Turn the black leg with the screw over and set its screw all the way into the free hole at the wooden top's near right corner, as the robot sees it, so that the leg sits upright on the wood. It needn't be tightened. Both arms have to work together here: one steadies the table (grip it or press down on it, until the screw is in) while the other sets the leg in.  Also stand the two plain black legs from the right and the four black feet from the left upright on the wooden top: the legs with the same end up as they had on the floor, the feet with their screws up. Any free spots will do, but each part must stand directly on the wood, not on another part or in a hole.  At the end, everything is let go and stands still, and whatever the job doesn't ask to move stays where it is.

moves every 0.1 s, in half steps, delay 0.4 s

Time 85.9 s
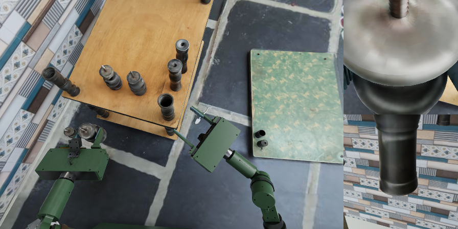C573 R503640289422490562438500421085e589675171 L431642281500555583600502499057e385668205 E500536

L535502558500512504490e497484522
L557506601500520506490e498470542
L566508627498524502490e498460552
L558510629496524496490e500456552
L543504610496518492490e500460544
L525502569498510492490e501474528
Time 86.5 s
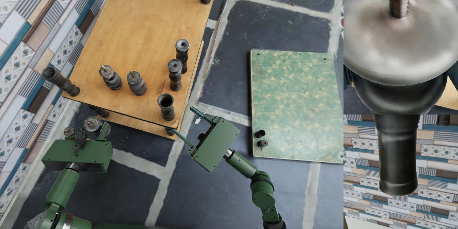C573 R503640289422490562438500421085e589675171 L436642290503556583600505493057e385665208 E500536

L509500526e501490512
L500500506
hold
hold
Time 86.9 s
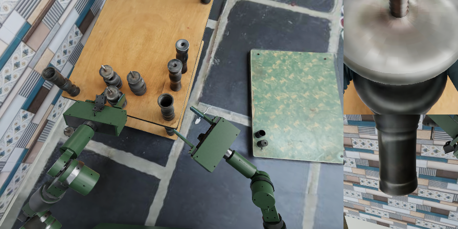C573 R503640289422490562438500421085e589675171 L447644314517557580598501478057e385658217 E500536

hold
L502502500
L500506500
L500508500
L500508500
L500508500
L500508500
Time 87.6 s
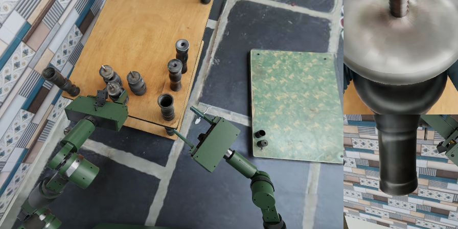C573 R503640289422490562438500421085e589675171 L448644316519557580597500477057e385657218 E500536

L500506500
L500506500
L500508500
L500508500
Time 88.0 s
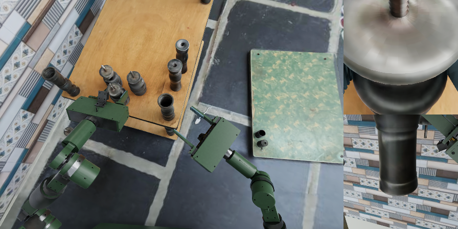C573 R503640289422490562438500421085e589675171 L448646316519557580597500476057e385657218 E500536

L500504500
L500502500500500500529
L500500500500500500529
L500500500500500500521
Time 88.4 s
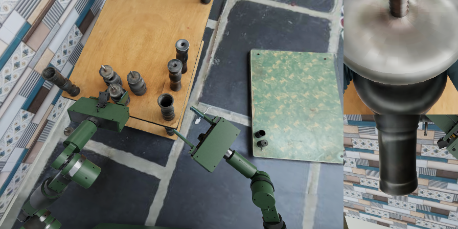C573 R503640289422490562438500421085e589675171 L448647316519557580597500476057e384658217 E500536

hold
hold
hold
hold
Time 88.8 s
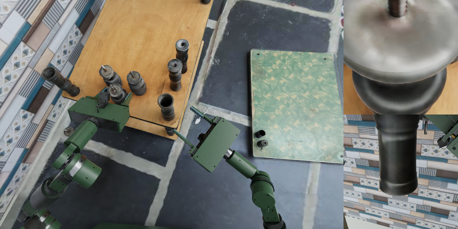C573 R503640289422490562438500421085e589675171 L448647316519557580597500476085e384658217 E500536

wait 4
L495508488500502500500e495512486
L484528461502510498500e481542449
L466548428504520494500e463574404
L447554403508522494500e451586368
L435538397512518495500e451576358
L437528405510512497500e457556372
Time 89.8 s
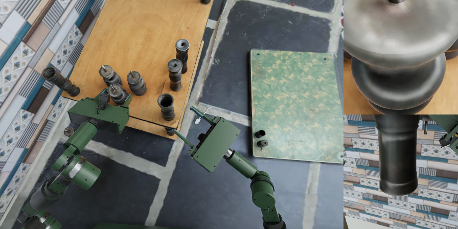C573 R503640289422490562438500421085e589675171 L448649314521556580597500474086e383661213 E500536

L457516438506506500500e474530415
L483510475e490512464
L496504494
hold
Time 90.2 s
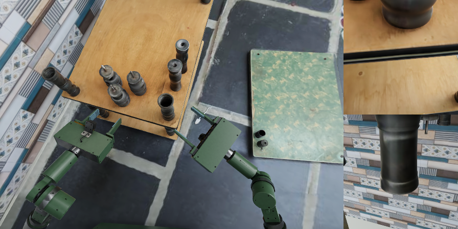C573 R504640289422490562438500422085e589675171 L436657295535550580592499460086e374676190 E500536

hold
hold
L484516509498496500500e494502492
L439564529494480498500e480508469
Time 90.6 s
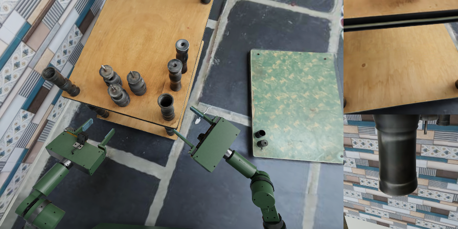C573 R503640289422490561438500421085e589675171 L432658289536548580591500459086e371680179 E500536

L380624542492464496500e463514436
L326670536490456498500e450514410
L288698514488452501500e443508401
L275700485490454504500e443502401
L290674461492464506500e449496408
L329636449492474506500e460492426
